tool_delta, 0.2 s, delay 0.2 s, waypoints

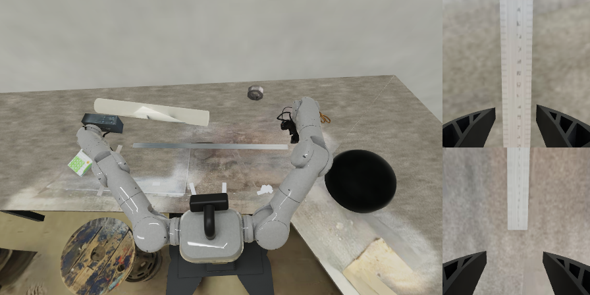R 355 1133 637, 0 100 0, 2 0 100, 50. L -632 1237 563, 0 100 0, -98 0 19, 46. Camera 1257, -2 89 46, 100 2 0

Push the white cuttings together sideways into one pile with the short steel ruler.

R500501500500500501499 L501500508500500500499
